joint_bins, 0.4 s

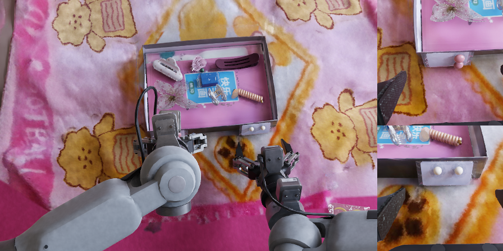R joints -22 53 -77 100 68 20 64, 434 -72 32, 82 9 -57, 12 -99 1, 100. L joints 43 -52 26 -116 -93 22 -78, 417 135 92, 48 6 -88, 12 -99 0, 100. Camera 99 85 1055, 34 1 -94, 3 -100 0

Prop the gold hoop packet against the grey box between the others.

145 98 149 176 191 80 130 255 128 128 128 128 128 128 128 255
